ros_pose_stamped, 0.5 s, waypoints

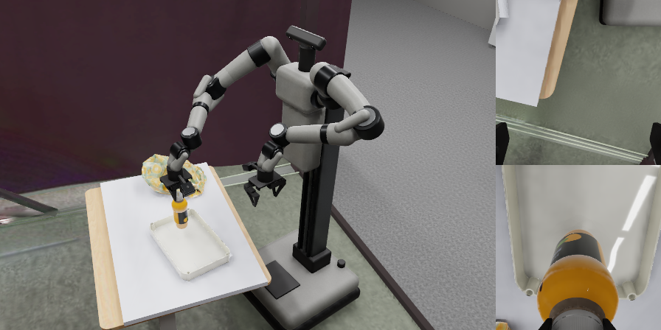R 564 -60 198, -2 0 -100, 100 0 -2, 30. L 346 179 243, -1 0 -100, -100 -1 1, 90. Base. Camera 1116 1167 1242, -48 -67 -56, -82 58 0
right_pose: {position: {x: 0.5638, y: -0.0597, z: 0.1978}, orientation: {x: -0.708, y: -0.706, z: 0.008, w: 0.007}}
right_gripper: {position: 0.0302}
left_pose: {position: {x: 0.3462, y: 0.1794, z: 0.2431}, orientation: {x: 0.712, y: -0.702, z: -0.003, w: 0.001}}
left_gripper: {position: 0.0896}
base: {forward: 0.0000, left: 0.0000, turn_left: 0.000}

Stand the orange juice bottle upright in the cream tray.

right_pose: {position: {x: 0.5678, y: -0.0531, z: 0.1716}, orientation: {x: -0.708, y: -0.706, z: 0.007, w: 0.006}}
right_gripper: {position: 0.0000}
left_gripper: {position: 0.0894}
